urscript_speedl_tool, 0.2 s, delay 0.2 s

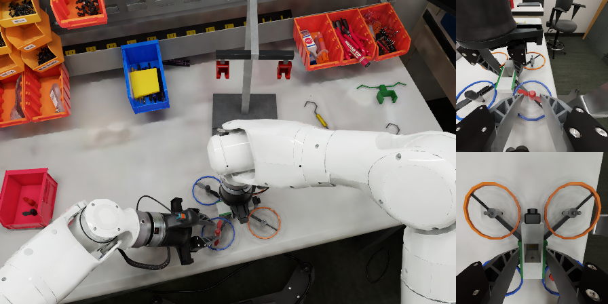R 12 876 317, 0 100 -1, 23 0 -97, 39. L -39 854 246, 72 67 16, 22 0 -98, 28. Camera 916, 0 88 47, 100 0 0

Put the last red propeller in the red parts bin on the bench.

speedl(in_tool([0.000, 0.000, 0.000, 0.00, 0.00, 0.00]), a=5) # right
rq_move(255) # right
speedl(in_tool([-0.011, -0.001, 0.025, 0.00, 0.00, 0.00]), a=5) # left
rq_move(176) # left
